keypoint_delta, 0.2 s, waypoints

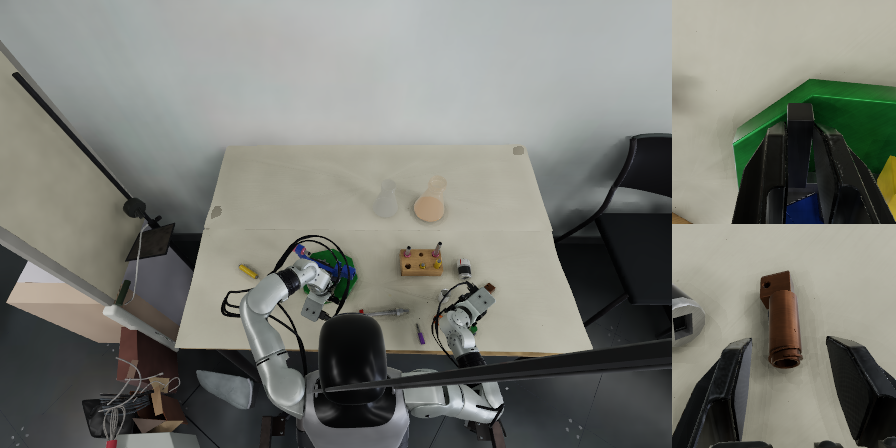R 386 1017 368, 67 50 54, 59 9 -81, 42. L -53 1014 385, 7 99 14, -89 0 46, 14. Camera 1053, -2 85 53, 100 3 0

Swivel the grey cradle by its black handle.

R500500500498500504503500496 L483501503518500496489500502
